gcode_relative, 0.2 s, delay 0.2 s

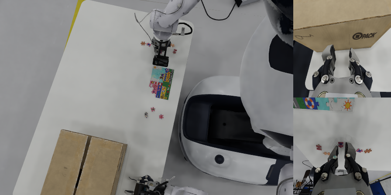R 323 -270 16, -1 -2 -100, 100 -2 -1, 18. L 351 340 113, 92 -5 -38, -10 -99 -11, 41. Camera 310 204 968, 4 -23 -97, -99 -16 0

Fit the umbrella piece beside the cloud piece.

T1 G91 G1 X0.0 Y0.0 Z0.0 A-0.1 B0.2 C0.0 S7.7
T2 G91 G1 X0.0 Y0.0 Z0.0 A0.0 B0.0 C0.0 S41.6
